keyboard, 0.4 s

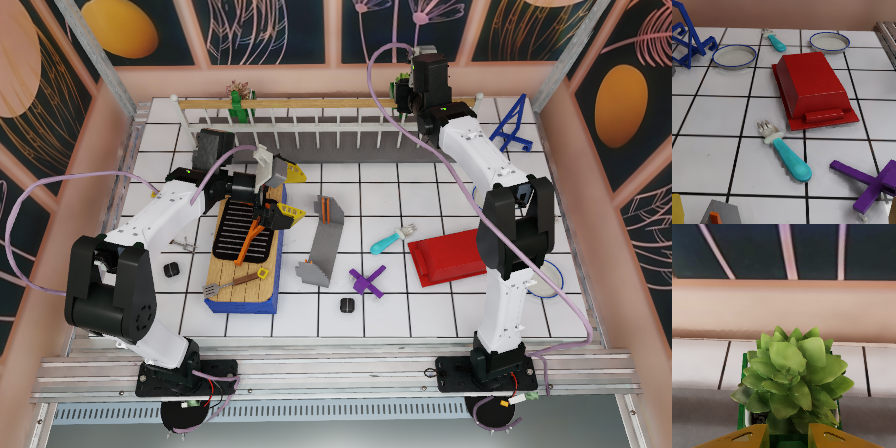R 166 717 745, -7 49 87, 100 1 7, 15. L -74 734 469, 96 29 1, 2 -1 -100, 73. Camera 945, 0 88 48, 100 0 0

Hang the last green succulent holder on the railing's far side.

R> f10 s2 k1 x15
